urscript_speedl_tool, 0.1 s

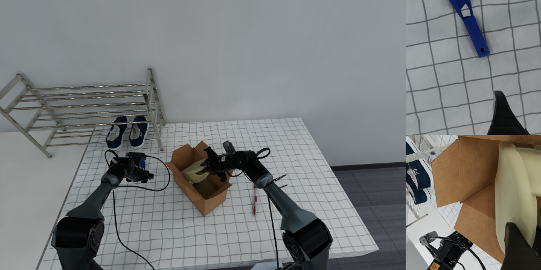R 14 673 442, -58 73 36, 47 66 -58, 16. L -272 802 456, 4 96 29, 100 -1 -9, 40. Camera 926, 1 74 67, 100 -1 0

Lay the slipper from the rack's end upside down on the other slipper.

speedl(in_tool([0.003, 0.002, 0.010, 0.01, -0.03, 0.03]), a=5) # right
rq_move(255) # right
speedl(in_tool([0.000, 0.000, 0.000, 0.00, 0.00, 0.00]), a=5) # left
rq_move(153) # left
